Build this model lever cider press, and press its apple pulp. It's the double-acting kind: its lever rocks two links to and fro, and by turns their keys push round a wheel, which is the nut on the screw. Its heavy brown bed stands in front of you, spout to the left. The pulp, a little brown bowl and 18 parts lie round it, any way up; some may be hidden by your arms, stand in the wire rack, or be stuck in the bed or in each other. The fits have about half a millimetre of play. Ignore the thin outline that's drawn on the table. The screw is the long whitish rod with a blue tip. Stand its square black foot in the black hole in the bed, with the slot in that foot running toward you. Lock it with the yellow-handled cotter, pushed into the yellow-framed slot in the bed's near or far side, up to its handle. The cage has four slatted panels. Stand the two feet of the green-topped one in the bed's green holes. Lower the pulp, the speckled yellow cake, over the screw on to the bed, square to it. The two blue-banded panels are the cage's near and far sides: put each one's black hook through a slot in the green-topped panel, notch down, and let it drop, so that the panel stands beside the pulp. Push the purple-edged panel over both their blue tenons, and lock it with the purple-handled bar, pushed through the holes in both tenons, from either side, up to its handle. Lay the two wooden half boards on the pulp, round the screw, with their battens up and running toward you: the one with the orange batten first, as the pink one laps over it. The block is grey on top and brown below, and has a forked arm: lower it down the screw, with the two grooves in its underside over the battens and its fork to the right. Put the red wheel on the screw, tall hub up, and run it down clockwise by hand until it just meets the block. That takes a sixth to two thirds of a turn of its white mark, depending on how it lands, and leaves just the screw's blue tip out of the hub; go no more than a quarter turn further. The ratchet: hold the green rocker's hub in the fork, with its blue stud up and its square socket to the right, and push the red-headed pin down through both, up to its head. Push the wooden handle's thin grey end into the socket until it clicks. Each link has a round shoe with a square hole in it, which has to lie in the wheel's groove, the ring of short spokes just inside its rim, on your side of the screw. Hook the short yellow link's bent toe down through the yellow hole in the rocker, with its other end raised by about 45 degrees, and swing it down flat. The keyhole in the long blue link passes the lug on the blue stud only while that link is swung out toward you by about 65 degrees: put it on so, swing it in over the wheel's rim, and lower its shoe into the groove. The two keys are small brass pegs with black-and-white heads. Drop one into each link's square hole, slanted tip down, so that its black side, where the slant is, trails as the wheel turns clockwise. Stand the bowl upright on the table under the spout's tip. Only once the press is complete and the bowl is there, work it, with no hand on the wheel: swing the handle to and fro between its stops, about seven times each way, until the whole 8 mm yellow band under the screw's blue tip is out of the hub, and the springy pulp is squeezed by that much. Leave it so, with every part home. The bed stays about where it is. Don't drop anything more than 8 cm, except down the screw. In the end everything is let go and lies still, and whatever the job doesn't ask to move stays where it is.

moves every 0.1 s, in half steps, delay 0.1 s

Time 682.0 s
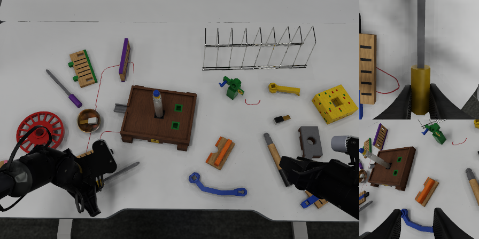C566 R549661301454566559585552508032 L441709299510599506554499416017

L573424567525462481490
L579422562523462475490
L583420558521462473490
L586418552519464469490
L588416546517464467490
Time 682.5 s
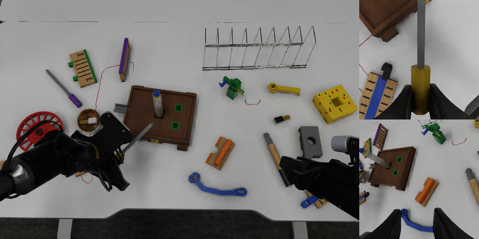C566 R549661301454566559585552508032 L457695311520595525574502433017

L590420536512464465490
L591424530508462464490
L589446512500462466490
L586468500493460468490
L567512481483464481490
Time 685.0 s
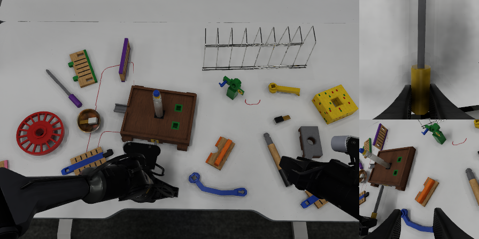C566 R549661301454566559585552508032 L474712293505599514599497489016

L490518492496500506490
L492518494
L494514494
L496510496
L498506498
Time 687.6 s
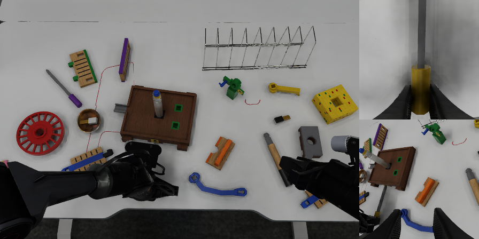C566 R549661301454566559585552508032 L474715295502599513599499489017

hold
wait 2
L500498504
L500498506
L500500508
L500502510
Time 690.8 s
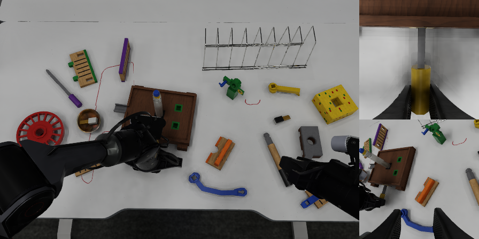C566 R549661301454566559585552508032 L476715312502599513599499489017

L503502516
L503502514
L503504516
L501504518
L501504518
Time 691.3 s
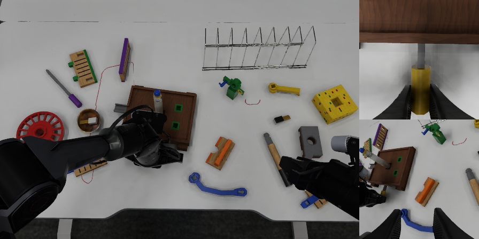C566 R549661301454566559585552508032 L476715314502599512599500489017

L501504518
L501504518
L501504516
L501504516
L501504518
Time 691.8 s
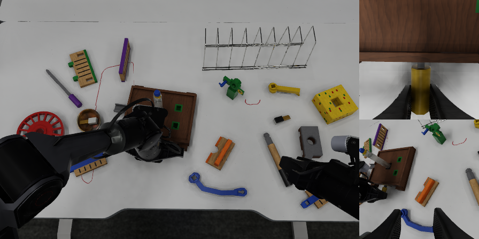C566 R549661301454566559585552508032 L477715317502599512599500489017

L501504516
L503502516502500498490
L507500516504500496490
L507498514504500496490
L509496520506500494490
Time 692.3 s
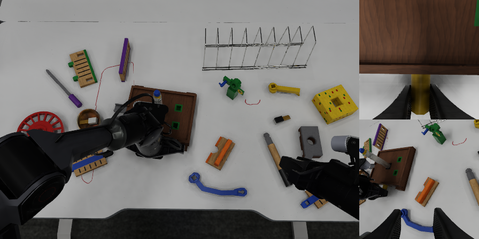C566 R549661301454566559585552508032 L477715319502599512599499489017

L513494523510500494490
L513494525510500492490
L517492529512500489490
L520490535514500489490
L522488537514500489490
L522488535514500489490
L520488535514500489490
L519490531512500489490
L517494525510502492490
L517494521510502494490
L515496515508500494490
L511498512506500496490
L508500510504502496490
L506502506502502498490
L504504500500500500490
L502504498
L502504498
L502504500
L502504500
L502504500
L502504500
L500504500
L500504500
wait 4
L502502498500500500515
L502500496500500500515
L502500496500500500511
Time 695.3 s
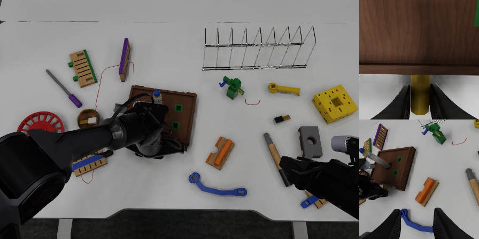C566 R549661301454566559585552508032 L477715319502599512599499490030

L500496496
L500470492
L500446490
L496428494500500500500
L492418500502498498500
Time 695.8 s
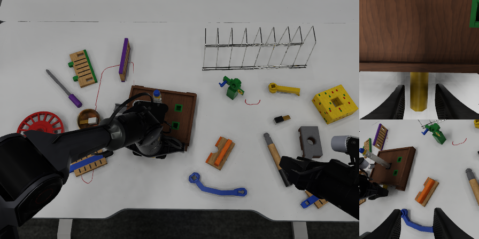C566 R549661301454566559585552508032 L477711319502599512600499490030

L485404531512494493500
L477394557522488489500
L469406573524484489500
L465422576524484491500
L463436576522484493500
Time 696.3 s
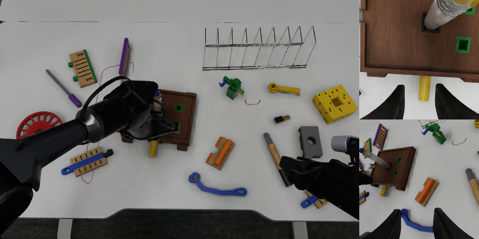C566 R549661301454566559585552508032 L474695329507597523600493497030

L474454551514490495500
L472458555516490497500
L465458566516488497500
L459454576520486497500
L469464559516488497500
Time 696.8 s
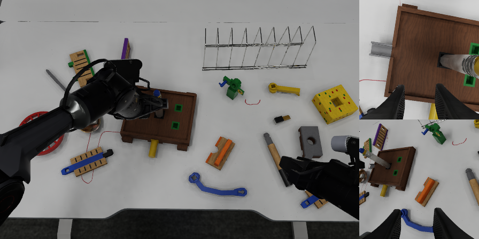C566 R549661301454566559585552508032 L468689341506594533599491506030

L465474558514488499500
L457478564512486501500
L451478572514484501500
L461480556512488501500
L458484554510488502500
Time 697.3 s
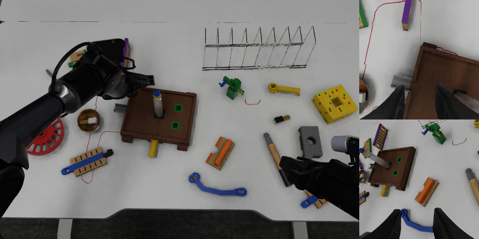C566 R549661301454566559585552508032 L460687353502592540598491515030

L451490560510488502500
L443492569510486504500
L456490552510490504500
L456494550508490504500
L448498554508488504500
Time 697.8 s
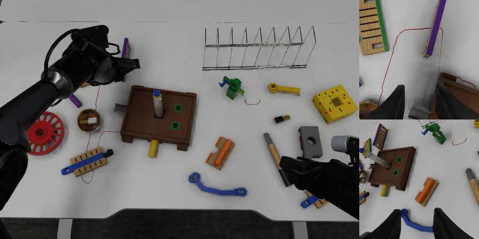C566 R549661301454566559585552508032 L451688363497590544597492523030

L441502563508486504500
L452498548508488504500
L452502546506490504500
L446508551506488504500
L443514559506488506500
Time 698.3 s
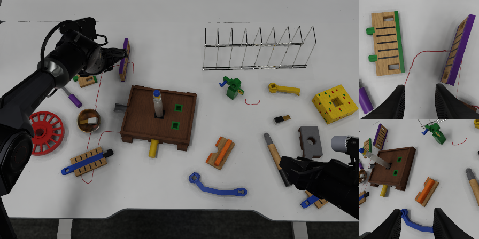C566 R549661301454566559585552508032 L443692371492589545595493530030

L454506544506490504500
L454508544506492504500
L450512548506490504500
L446516554506490504500
L454510542506492504500
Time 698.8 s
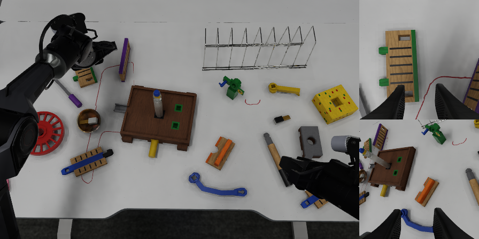C566 R549661301454566559585552508032 L432699381486588545593495537030

L464508536504494504500
L471508533504496504500
L475506533504496504500
L477504527504496502500
L479500523504496502500
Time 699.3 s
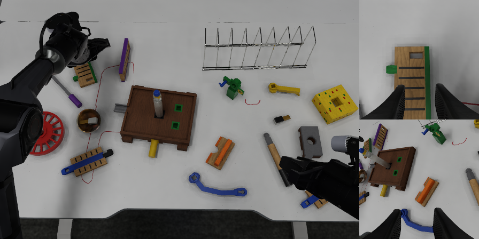C566 R549661301454566559585552508032 L427705387483588545591497540030

L481496521504498502500
L485494521506498502500
L485494521506498502500
L485494519
L485492519
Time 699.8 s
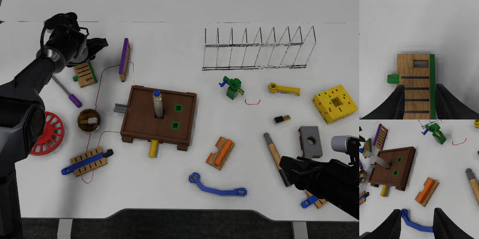C566 R549661301454566559585552508032 L425707389482587545591497541030

L487488515
L491484512
L492482510
L494482510
L494482508
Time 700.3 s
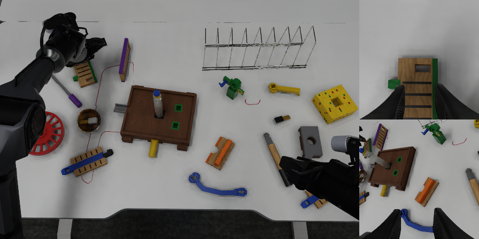C566 R549661301454566559585552508032 L424708390482587546591497542030

L494484508
L494486506
L496488504
L498492502
L498494500
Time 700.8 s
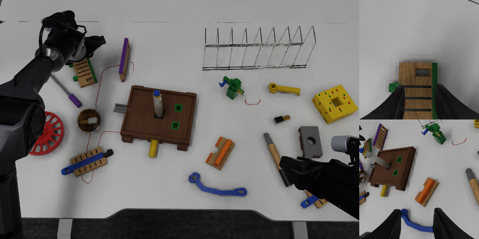C566 R549661301454566559585552508032 L424707391482587547591496542030

L498494500
L500496500
hold
hold
hold
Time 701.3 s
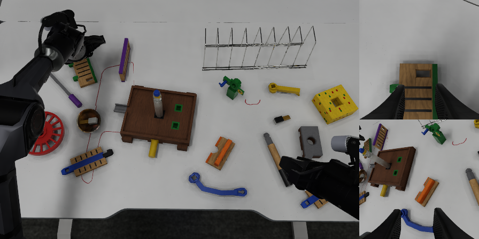C566 R549661301454566559585552508032 L423707391482586547591496542030

L500500500500498500540
L500500500500498500540
L500500500500498500531
L502502498498500500511
hold
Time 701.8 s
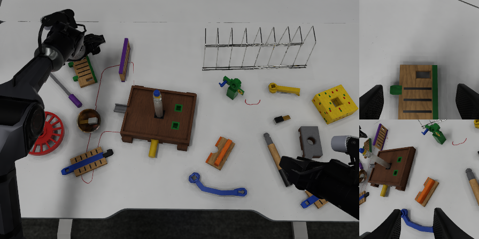C566 R549661301454566559585552508033 L423706391481586547591497542074

hold
hold
hold
L496508506
L493514512502500502500
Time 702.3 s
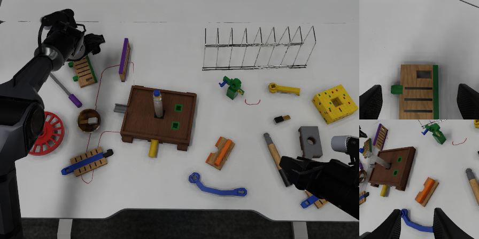C566 R549661301454566559585552508033 L423706391481586547591497542075

L493526516
L491536516
L491534518
L493522516
L493516514
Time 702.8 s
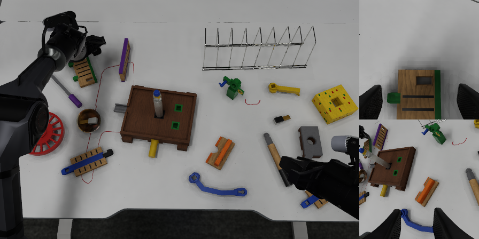C566 R549661301454566559585552508033 L422711394480586546591498542075

L495514514
L495516516
L495518516
L495520514
L493518512
